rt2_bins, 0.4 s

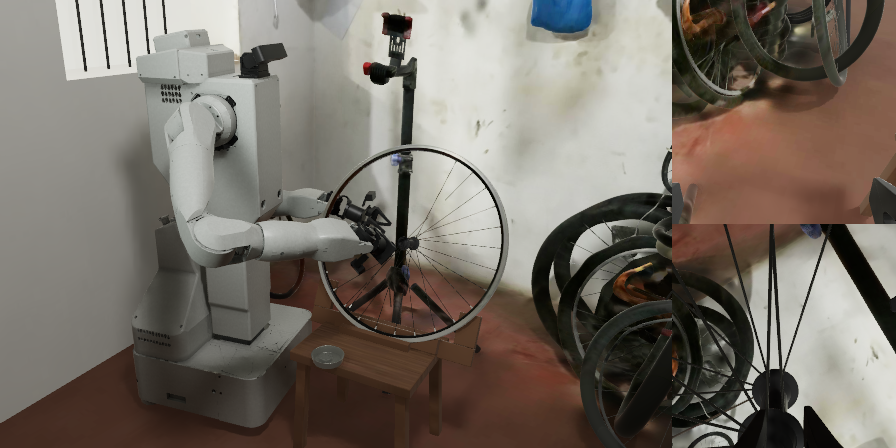R 536 9 646, 14 87 -47, -79 38 48, 18. L 451 263 620, 94 3 -33, 2 -100 -2, 89. Camera 992 -1639 1353, -34 88 -34, 93 36 0

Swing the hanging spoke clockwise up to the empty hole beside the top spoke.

0 132 133 127 128 128 128 204 128 128 128 128 128 128 3
